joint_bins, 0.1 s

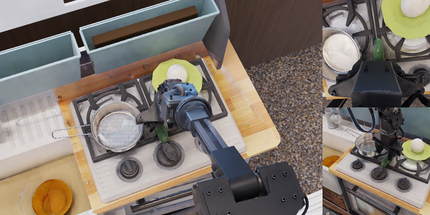R joints -6 5 34 12 41 -5, 291 -4 78, 17 11 -98, -13 -98 -14, 35. Camera -15 117 843, 40 -16 -90, -33 -94 2

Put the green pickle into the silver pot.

128 129 128 128 127 128 155
